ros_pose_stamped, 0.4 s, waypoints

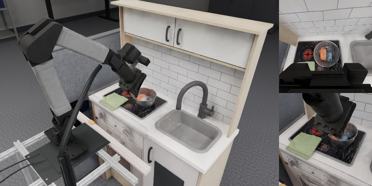R 333 -29 149, 63 6 -77, 0 -100 -8, 36. Camera -245 -619 682, 61 58 -54, 69 -73 0
pose: {position: {x: 0.3330, y: -0.0288, z: 0.1494}, orientation: {x: -0.941, y: 0.014, z: -0.335, w: 0.036}}
gripper: {position: 0.0362}

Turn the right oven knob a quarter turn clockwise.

pose: {position: {x: 0.2239, y: -0.0986, z: 0.1383}, orientation: {x: -0.891, y: 0.008, z: -0.446, w: 0.088}}
gripper: {position: 0.0366}
